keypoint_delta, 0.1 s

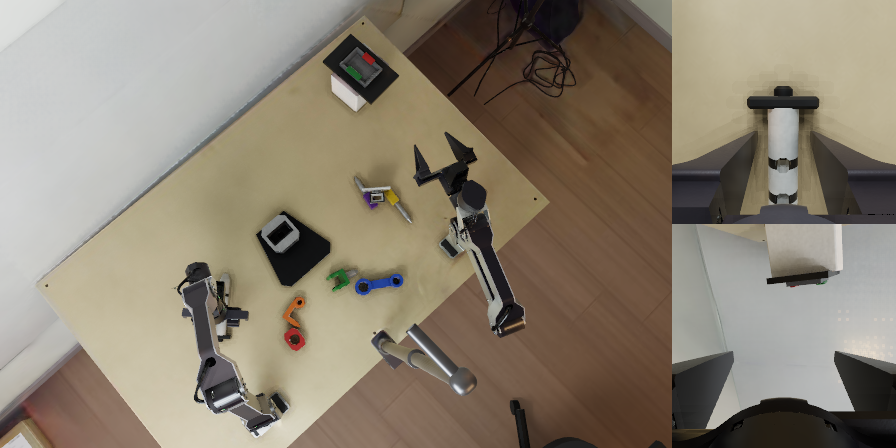R 245 1325 465, -43 1 90, -90 -12 -42, 88. L -303 1482 15, -1 96 -27, -100 0 4, 48. Camera 1495, 0 98 19, 100 0 0

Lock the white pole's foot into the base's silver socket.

R500498500502500500501500501 L500495499506500499497499500
